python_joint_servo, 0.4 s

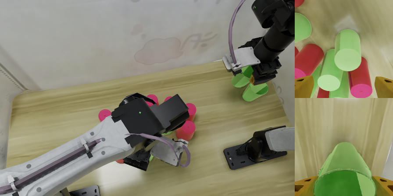R joints -1 79 74 -84 0 -91, 224 -313 172, 1 1 -100, 100 0 1, 58. L joints -71 91 75 -74 0 53, 93 44 133, 1 -2 -100, -83 56 -2, 69. Camera -5 61 713, 37 -10 -92, -25 -97 0
right.servo_j([-0.019, 1.382, 1.285, -1.465, -0.008, -1.593])
right.gripper.move(0.058)
left.servo_j([-1.236, 1.590, 1.317, -1.283, 0.005, 0.934])
left.gripper.move(0.069)

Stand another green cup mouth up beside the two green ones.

right.servo_j([-0.020, 1.382, 1.279, -1.463, -0.006, -1.594])
right.gripper.move(0.048)
left.servo_j([-1.242, 1.598, 1.298, -1.278, 0.008, 0.937])
left.gripper.move(0.070)
